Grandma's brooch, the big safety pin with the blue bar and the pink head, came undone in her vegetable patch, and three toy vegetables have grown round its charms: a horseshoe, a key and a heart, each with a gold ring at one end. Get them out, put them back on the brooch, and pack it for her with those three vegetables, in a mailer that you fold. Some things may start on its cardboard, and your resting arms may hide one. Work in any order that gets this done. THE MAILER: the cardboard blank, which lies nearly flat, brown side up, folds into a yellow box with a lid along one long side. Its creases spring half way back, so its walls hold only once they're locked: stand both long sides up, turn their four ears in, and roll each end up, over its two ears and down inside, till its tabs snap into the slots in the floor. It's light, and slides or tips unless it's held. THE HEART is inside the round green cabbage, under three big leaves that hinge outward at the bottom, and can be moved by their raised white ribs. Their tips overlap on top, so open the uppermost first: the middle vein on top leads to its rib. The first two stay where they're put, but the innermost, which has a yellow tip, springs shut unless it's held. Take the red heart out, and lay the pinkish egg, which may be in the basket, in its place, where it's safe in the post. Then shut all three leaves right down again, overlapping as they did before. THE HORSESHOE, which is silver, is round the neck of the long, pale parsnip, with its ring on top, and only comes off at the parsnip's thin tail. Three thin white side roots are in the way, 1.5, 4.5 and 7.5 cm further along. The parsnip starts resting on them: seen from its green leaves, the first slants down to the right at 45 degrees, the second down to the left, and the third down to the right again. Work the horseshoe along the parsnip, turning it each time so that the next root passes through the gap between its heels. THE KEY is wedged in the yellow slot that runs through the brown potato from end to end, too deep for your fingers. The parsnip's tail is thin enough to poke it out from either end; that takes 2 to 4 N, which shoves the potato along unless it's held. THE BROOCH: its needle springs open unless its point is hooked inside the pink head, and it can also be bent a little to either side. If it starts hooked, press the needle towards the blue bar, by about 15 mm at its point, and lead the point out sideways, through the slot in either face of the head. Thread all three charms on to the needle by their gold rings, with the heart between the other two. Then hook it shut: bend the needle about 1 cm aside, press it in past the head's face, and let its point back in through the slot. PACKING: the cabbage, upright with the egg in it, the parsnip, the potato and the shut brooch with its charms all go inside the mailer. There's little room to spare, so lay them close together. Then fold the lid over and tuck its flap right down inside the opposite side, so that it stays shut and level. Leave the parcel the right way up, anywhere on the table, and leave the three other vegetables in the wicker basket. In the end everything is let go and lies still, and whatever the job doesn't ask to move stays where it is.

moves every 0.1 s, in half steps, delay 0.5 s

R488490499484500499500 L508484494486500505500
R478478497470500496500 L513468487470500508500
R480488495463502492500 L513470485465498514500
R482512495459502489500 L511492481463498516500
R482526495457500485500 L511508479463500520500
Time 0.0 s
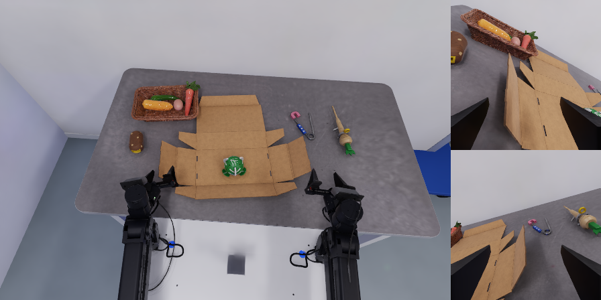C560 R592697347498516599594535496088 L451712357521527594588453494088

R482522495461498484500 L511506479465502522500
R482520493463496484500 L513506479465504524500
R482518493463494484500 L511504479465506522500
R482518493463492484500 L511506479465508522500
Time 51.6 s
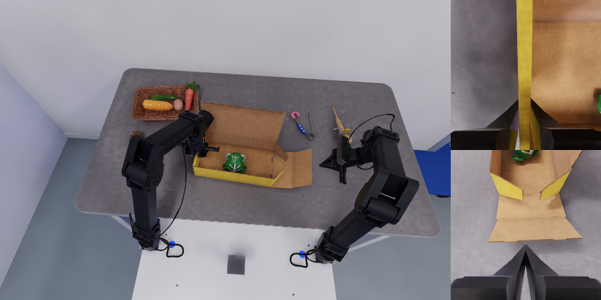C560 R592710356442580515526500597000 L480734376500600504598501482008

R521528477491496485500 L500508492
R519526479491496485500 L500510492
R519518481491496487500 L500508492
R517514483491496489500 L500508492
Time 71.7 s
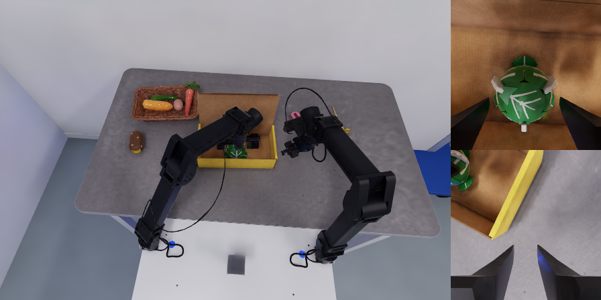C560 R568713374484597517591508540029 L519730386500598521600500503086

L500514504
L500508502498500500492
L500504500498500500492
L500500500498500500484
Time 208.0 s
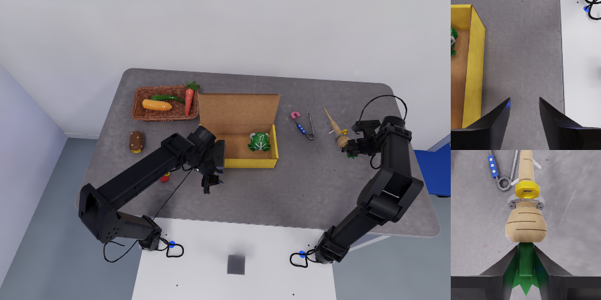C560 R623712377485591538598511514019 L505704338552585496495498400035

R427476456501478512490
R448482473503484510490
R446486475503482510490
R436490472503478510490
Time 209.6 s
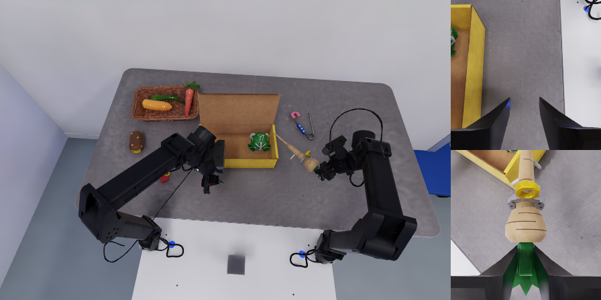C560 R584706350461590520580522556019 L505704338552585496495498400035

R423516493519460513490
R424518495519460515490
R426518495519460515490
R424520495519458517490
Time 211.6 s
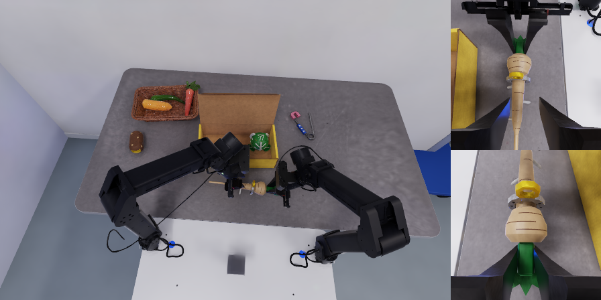C560 R543724338441580504513504599019 L524709337552585494492498400035

R490488497501496510490 L504498504
R490486497499496510490 L502498504
R490486495499496510490 L502498504
R490486495499496510490 L502498506
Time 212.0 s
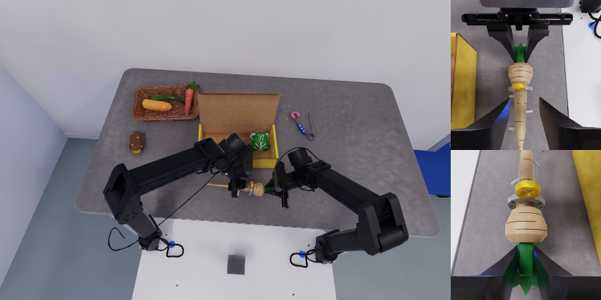C560 R541726338440580503510503599019 L527710337552585494492498400035

R490486497499496508490 L502498506
R490486497499496508490 L502498506
R490486497499496508490 L502498504
R490488497499496508490 L502498504
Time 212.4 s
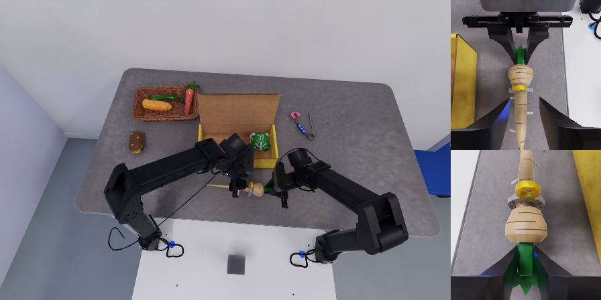C560 R541726338440580504509502600019 L527710337552585494492498400035

R490488497499498508490 L502500504
R494490496499498508490
R494490496498498506490
R494490496500498506490
R494492496
R494492496
R494492496
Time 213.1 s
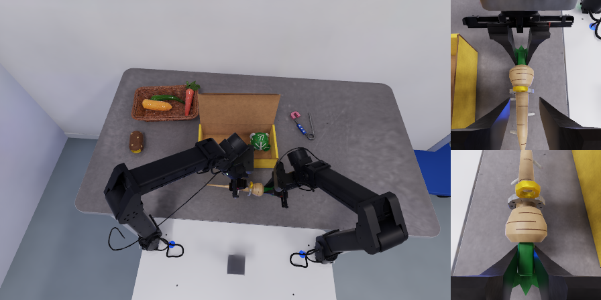C560 R541726338439579503508503600019 L527710337552585494493498400035

R494492498
R494492498
R494492498
R494492498
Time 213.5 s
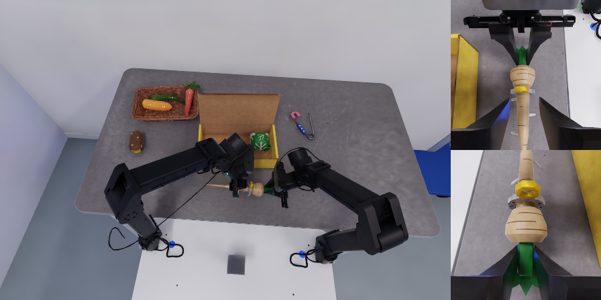C560 R541725337438579503508503600019 L528709337552585495493498400035

R494492498
R496494498
R496494498
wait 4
L502514500495496490500
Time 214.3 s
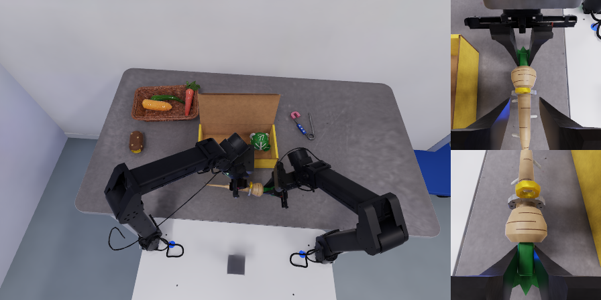C560 R540725337437578502508503600019 L528709337552585495493499400035

L506526502491496483500
L506522500491496485500
L510514499495500488500
L512514497498500492500
L512516497498500494500
L510518495
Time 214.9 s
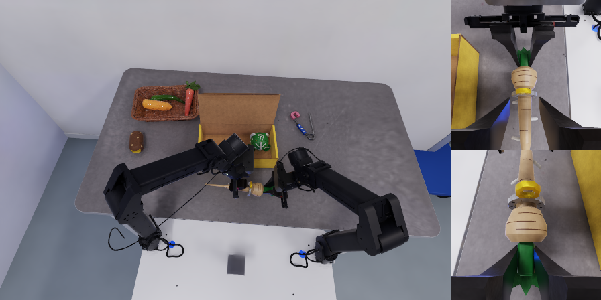C560 R540724337437577503508503600019 L528711337555584495494498400035

L510516493
L506512496496500498500
L506512496
L508514496
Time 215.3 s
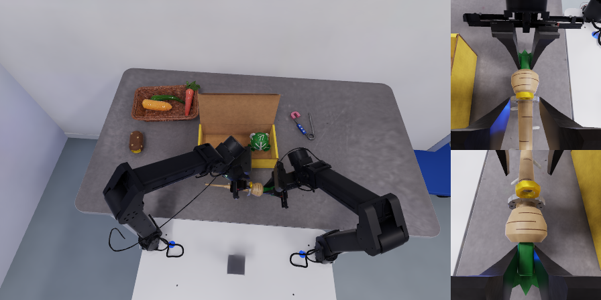C560 R540724337437577503507503600019 L530714338560580494496496400035

L504510494498502498464
L500506496498502500464
L500502496498502500477
L498502496498500500476
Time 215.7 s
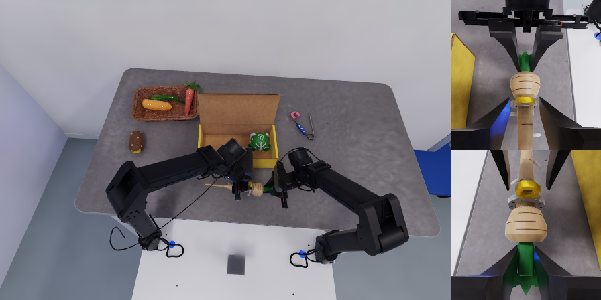C560 R540724337437577503507503600019 L532716338561579494496495400035

L498502496498500500476
L498502496
L498502496
L498502496
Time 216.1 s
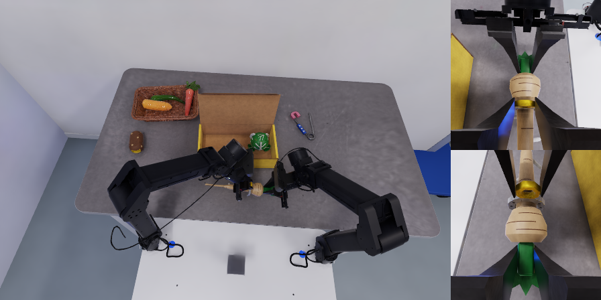C560 R540724337437577503507503600019 L533718337561579493496495400024

L498502496
L498502496
hold
R500500500484498501490 L498502494514502503490
R500500500470496502490 L497504490529504508490
R502500500462494502490 L498504492539504510490
R504498498462494500490 L498504492541506509490
R504498498462494500490 L497504490541508509490
R502496498460494502490 L497504490541506509490
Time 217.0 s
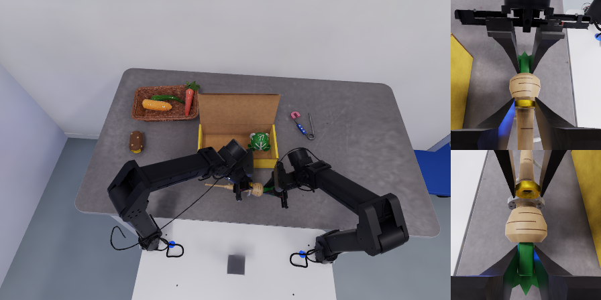C560 R540724337437577501507505600019 L532718337562579494496495400024

R502496496474496504490 L498504494524504506490
R502496496490498503490 L498502498510502503490
R500496498 L482498499
L464496500
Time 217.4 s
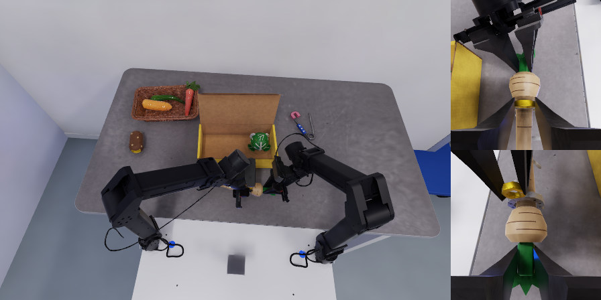C560 R540724337437575481504528596019 L532718336558581512493519402024

R500498500506502502490 L464496502490500503490
R504500500516504499490 L470502504480498503490
R504500502530506496490 L484502503468496502490
R502502504538506496490 L492504504460494504490
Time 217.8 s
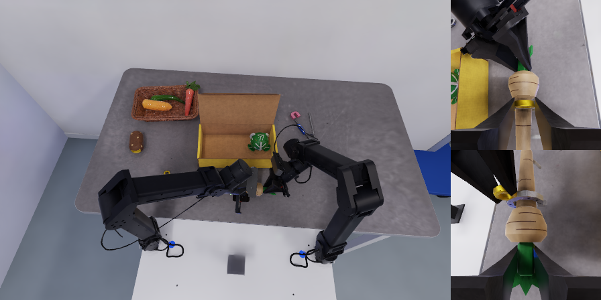C560 R540724337437572470501540592019 L531719336556580522490533406024

R500502506540508498490 L495504508456494505490
R500502506540508500490 L493504508458492505490
R498500506542508499490 L493504510458492505490
R499500508542508499490 L493504510458492505490
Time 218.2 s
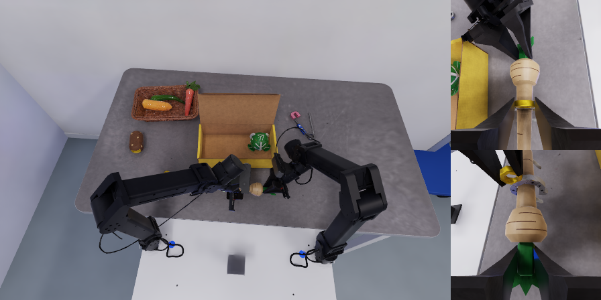C560 R540724337436573476502533594019 L526718336556581516491526404024

R499498510544508499490 L495502510458492505490
R499498512544508497490 L495502512460492504490
R499498512544508497490 L495502512460492504490
R501498512544508497490 L497500514460492502490
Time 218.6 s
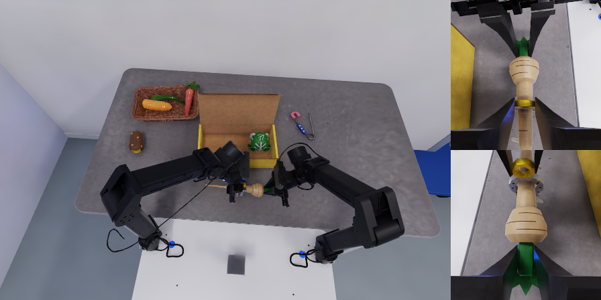C560 R540724336436577498507508599019 L526718337555584495493498400024

R501496512530506498490 L497498510476494501490
R501496514514506499490 L498498504492498500490
R503496512506504500490 L484494505
R505498510504504500490 L468492504
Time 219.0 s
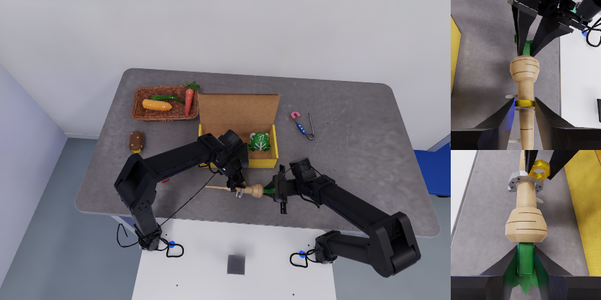C560 R540725336437575521510480598019 L526718338554580474499470405024

R505498510502504498490 L460492502
R502500508500504498490 L462494500504502500490
R502500508484500499490 L478496497518506499490
R502500506470498500490 L490498495532508500490
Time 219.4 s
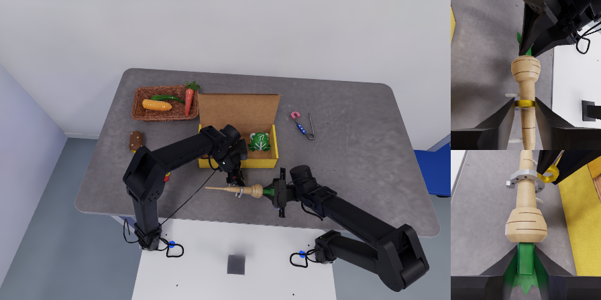C560 R539725336437571533511467594019 L525717339554576465503456410024

R504500502464496500490 L500500496542508499490
R504502498464496498490 L500500496542506499490
R504500500464496498490 L500500498540506500490
R504500500464494500490 L500500498540506500490
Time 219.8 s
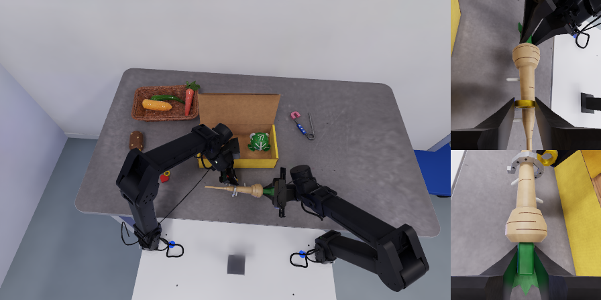C560 R539725337437571532512468594019 L518716339554577466503458409024

R504500500462494500490 L500500496540506500490
R502500498462494500490 L500500496540506500490
R502498498462496500490 L500500494538506500490
R504498498462496500490 L502500494538506500490
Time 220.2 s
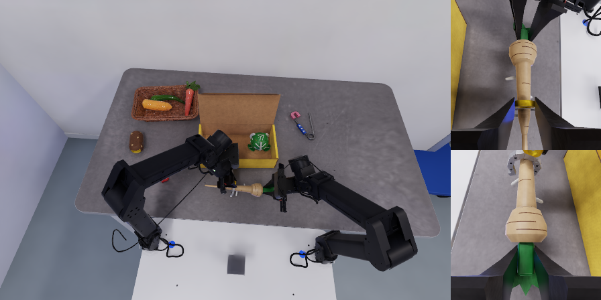C560 R539725337437576512509491599019 L517716337554583483498481402024

R504498498462494502490 L502498494538506500490
R502496496462494502490 L500498494538506500490
R500496494474496504490 L500498498524504499490
R502496494488500503490 L502498500510502499490
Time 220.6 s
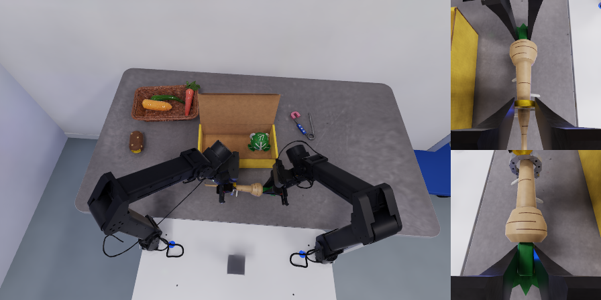C560 R539724337436577491505516599019 L517717337554584502494507400024

R502496496 L480494501
R500496496 L458490503
R502498498506502500490 L450492505492500500490
R508506498518502495490 L448500509480496507490
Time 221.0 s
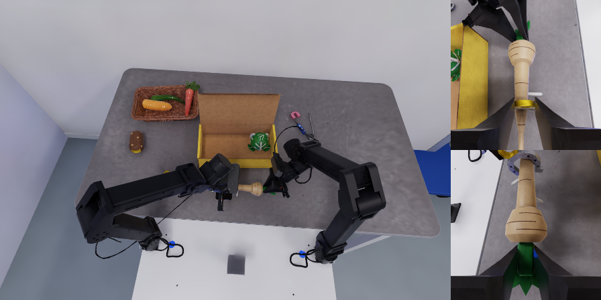C560 R540724337437573472502537593019 L517717336555581520490529405024

R514512499529506490490 L447508511469492512490
R516514501535508488490 L441514512463488516490
R518516505537510486490 L437518514461486520490
R516516507537510488490 L439514512461488520490
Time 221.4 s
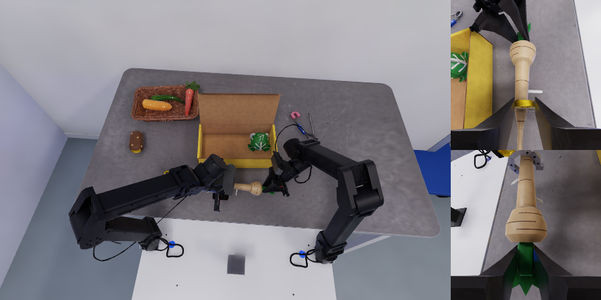C560 R538723337434569471500539592019 L515714336559578520489532406024

R519518509527510486490 L426518509471490522490
R519516509517510485490 L422514503481492519490
R521518509509508485490 L420514503491492521490
R524520506503508484490 L424512503495494520490
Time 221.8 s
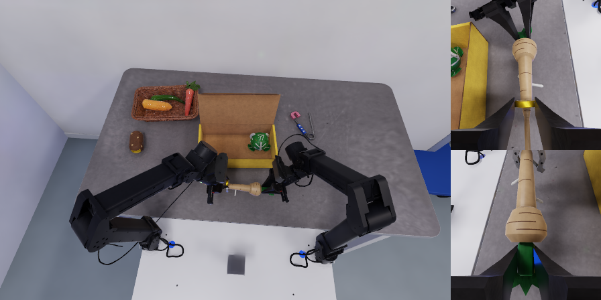C560 R538722336432572486501520598019 L511711337562578504491513401024

R530526506501508482490 L422518503498492524490
R534532506499508478490 L430526504500490528490
R538538506498510474490 L430528506500488530490
R542542503498510472490 L428530506500488532490
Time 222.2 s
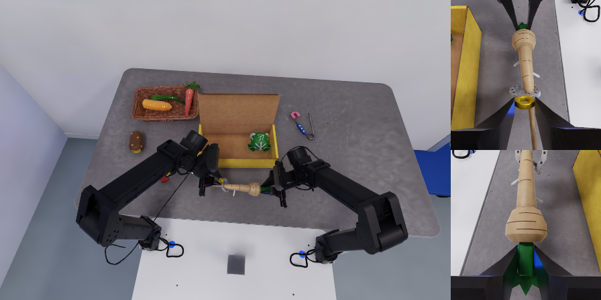C560 R536721336430572499504504600019 L504709338562578492491497400024

R544544503498510470490 L426532507498486534490
R548548503498512468490 L426532509498486534490
R550550503498512466490 L424532509500486534490
R554554503498512464490 L422532509500486536490
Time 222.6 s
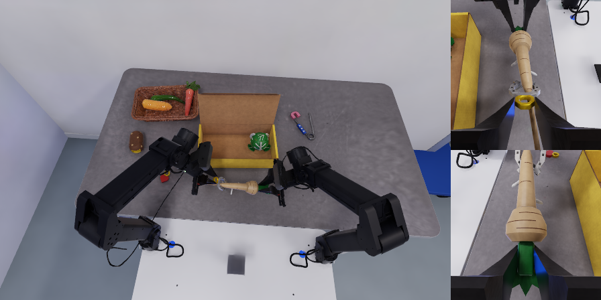C560 R534718337426568500502503600019 L500707337566575490488497401024

R556558503496514462490 L420534509500484538490
R558562502496514460490 L425538511498484540490
R562564502495514458490 L429538510498484540490
R562566500495516458490 L431540510499484542490
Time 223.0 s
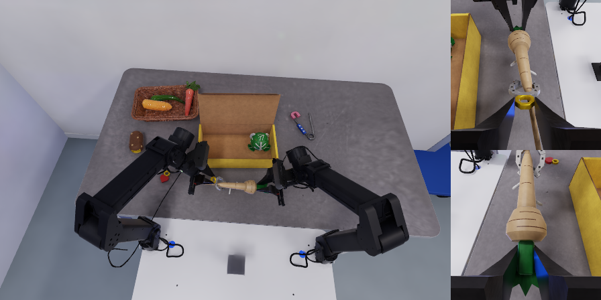C560 R533716337424565499501502600019 L498706337567573489487496401024

R562566500495516458490 L431540510501484542490
R562566502495516458490 L431538510501482542490
R564566504495514458490 L431538512501482542490
R564566504495514458490 L431540512501482542490
